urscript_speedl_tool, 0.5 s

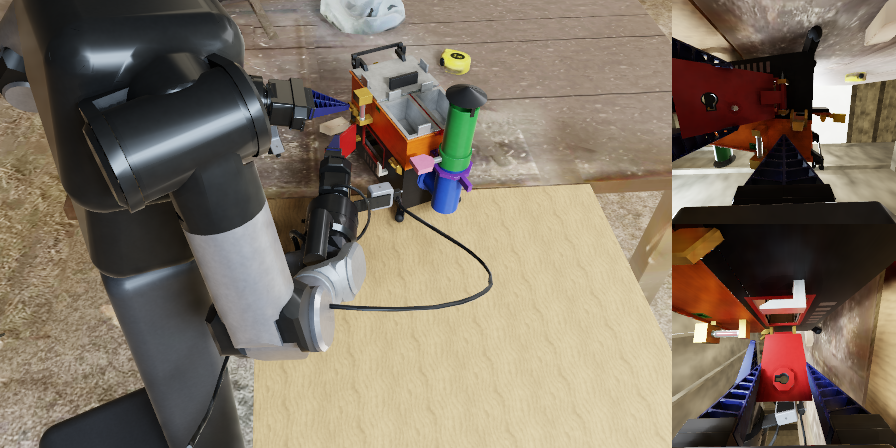R 3 805 951, 13 0 99, 0 100 0, 62. L 15 747 1012, 96 25 14, -15 1 99, 0. Camera 895, 0 73 69, 100 0 0

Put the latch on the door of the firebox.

speedl(in_tool([0.000, 0.000, 0.000, 0.00, 0.00, 0.00]), a=5) # right
rq_move(129) # right
speedl(in_tool([0.031, 0.038, -0.064, -0.08, 0.32, 0.47]), a=5) # left
rq_move(255) # left
